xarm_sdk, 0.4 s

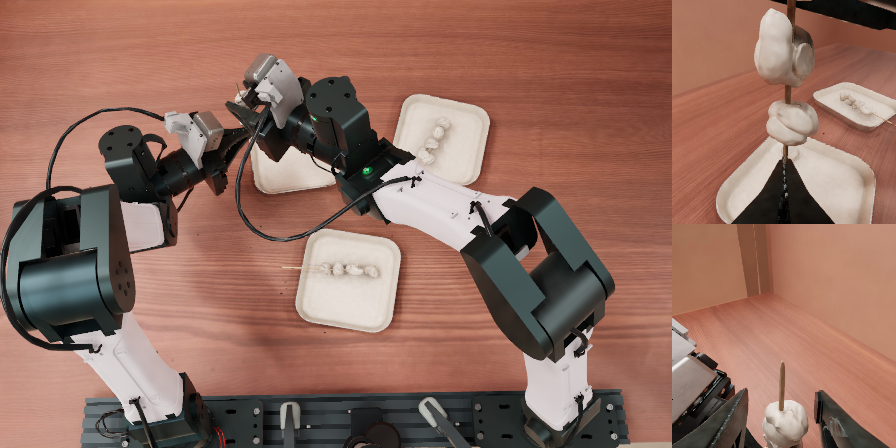R 428 162 204, 56 81 -19, 82 -57 0, 39. L 421 172 113, 57 -81 -14, -81 -58 2, 1. Camera 19 28 894, 31 1 -95, -2 -100 -2
right.set_servo_cartesian([428.0, 161.9, 204.4, 179.3, -78.8, 56.2])
right.set_gripper_position(363)
left.set_servo_cartesian([420.8, 172.0, 113.0, 171.7, -81.7, -46.2])
left.set_gripper_position(11)

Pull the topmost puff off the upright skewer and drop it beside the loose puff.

right.set_servo_cartesian([428.0, 161.9, 203.6, 180.7, -78.7, 54.8])
right.set_gripper_position(312)
left.set_servo_cartesian([421.0, 172.0, 113.2, 172.2, -81.7, -46.7])
left.set_gripper_position(0)
